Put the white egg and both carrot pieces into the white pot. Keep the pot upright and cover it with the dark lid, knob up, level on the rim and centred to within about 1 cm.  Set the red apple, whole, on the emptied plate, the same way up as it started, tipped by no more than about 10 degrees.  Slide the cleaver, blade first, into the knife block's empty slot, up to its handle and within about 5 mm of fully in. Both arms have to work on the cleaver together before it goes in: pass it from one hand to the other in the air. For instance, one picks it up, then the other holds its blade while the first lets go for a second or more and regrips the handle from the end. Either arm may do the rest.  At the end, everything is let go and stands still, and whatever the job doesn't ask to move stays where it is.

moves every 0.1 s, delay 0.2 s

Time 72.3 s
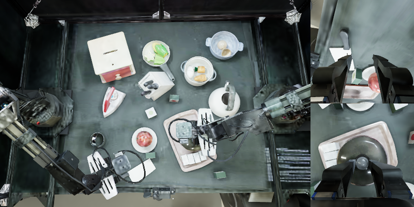C576 R531707275470596499502500400026 L460719245530593520451497587036

R502468537499502503500
R502474538499501503500
R502477540499502503500
R503481542499502503500
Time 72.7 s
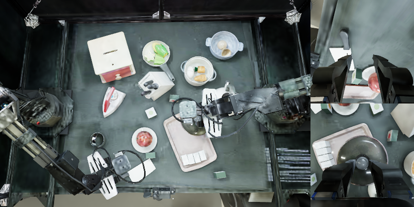C576 R533696288470595499501499400026 L460719245530593520451497587036

R504484542499502502500
R505486543
R506488542
R506488543499502502500
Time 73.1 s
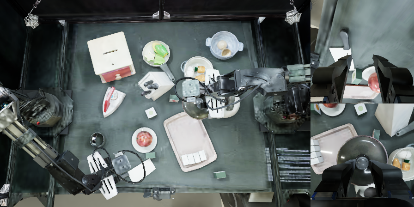C576 R535691302470595499501499400026 L460719245530593520451497587036

R505488543500502503500
R504487543500502503500
R504492543500502503500
R504496543500501503500
